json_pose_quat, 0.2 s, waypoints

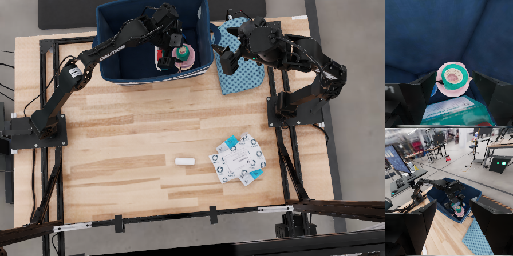R 121 -196 491, 55 70 -46, 71 -68 -18, 66. L 233 -82 143, -13 -63 -77, -95 29 -8, 69. Camera -298 -73 1479, 18 -2 -98, -9 -100 0
{"right": {"position": [0.121, -0.196, 0.491], "rotation": [0.274, -0.804, -0.293, -0.440], "gripper": 0.066}, "left": {"position": [0.233, -0.082, 0.143], "rotation": [0.250, 0.550, -0.763, 0.232], "gripper": 0.069}}

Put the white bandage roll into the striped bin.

{"left": {"position": [0.233, -0.080, 0.147], "rotation": [0.250, 0.549, -0.763, 0.232], "gripper": 0.070}}
